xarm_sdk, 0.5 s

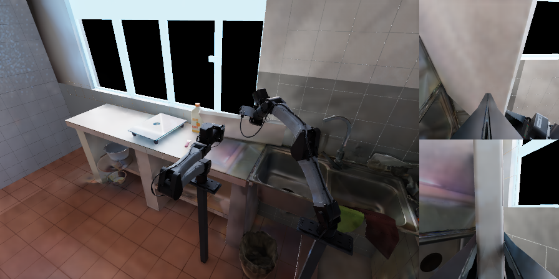R 331 173 287, 51 52 -68, 73 15 67, 26. L 241 312 250, 100 1 7, -7 2 100, 0. Camera -717 -184 817, 73 45 -52, 52 -85 -1
right.set_servo_cartesian([331.4, 173.3, 286.7, 135.7, -17.4, 118.2])
right.set_gripper_position(228)
left.set_servo_cartesian([241.0, 312.1, 250.4, 85.9, 1.0, 90.7])
left.set_gripper_position(0)

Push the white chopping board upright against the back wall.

right.set_servo_cartesian([352.6, 155.9, 287.4, 133.4, -14.7, 111.7])
right.set_gripper_position(0)
left.set_servo_cartesian([297.1, 316.4, 245.8, 77.9, 0.2, 91.9])
